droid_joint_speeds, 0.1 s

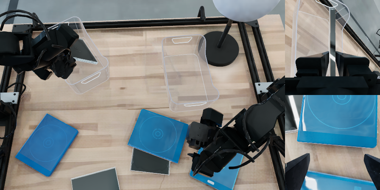R joints 37 94 54 -35 21 52, -143 -170 65, 15 43 -89, 95 -32 0, 68. L joints 15 69 43 -35 -35 74, 164 225 148, 65 -25 -71, 40 -68 61, 10. Camera -309 -14 808, 41 -1 -91, -4 -100 -1

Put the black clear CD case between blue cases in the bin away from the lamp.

[0.03, 0.02, 0.00, -0.01, 0.01, -0.08, 0.17, 0.07, 0.44, 0.08, 0.13, 0.06, -0.02, 1.00]
